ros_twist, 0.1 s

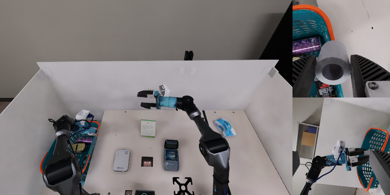R 447 65 472, 18 98 -7, 24 -11 -97, 94. L 371 378 279, 41 -17 -90, -27 -96 6, 44. Camera -128 9 1074, 70 3 -71, 2 -100 -3

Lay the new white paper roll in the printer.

right_twist: {linear: {x: -0.194, y: -0.107, z: -0.029}, angular: {x: -0.76, y: 0.12, z: -0.26}}
right_gripper: {position: 0.094}
left_twist: {linear: {x: 0.003, y: -0.257, z: 0.017}, angular: {x: -0.86, y: 0.27, z: 0.39}}
left_gripper: {position: 0.000}
